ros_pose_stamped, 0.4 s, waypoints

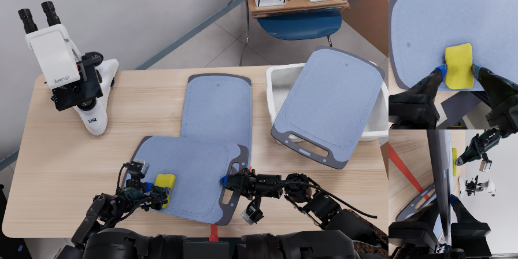R 213 -31 141, 20 89 -41, 15 39 91, 7. L 211 150 96, 40 -48 -78, -30 -87 38, 51. Camera -3 1 994, 40 5 -91, -1 -100 -6
right_pose: {position: {x: 0.2134, y: -0.0305, z: 0.1405}, orientation: {x: 0.119, y: 0.832, z: 0.541, w: 0.042}}
right_gripper: {position: 0.0071}
left_pose: {position: {x: 0.2114, y: 0.1498, z: 0.0957}, orientation: {x: 0.937, y: -0.103, z: 0.241, w: 0.229}}
left_gripper: {position: 0.0510}

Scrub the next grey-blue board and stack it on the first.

right_pose: {position: {x: 0.2130, y: -0.0289, z: 0.1426}, orientation: {x: 0.118, y: 0.830, z: 0.544, w: 0.041}}
right_gripper: {position: 0.0000}
left_pose: {position: {x: 0.1852, y: 0.0852, z: 0.1210}, orientation: {x: 0.921, y: -0.165, z: 0.239, w: 0.260}}
left_gripper: {position: 0.0100}
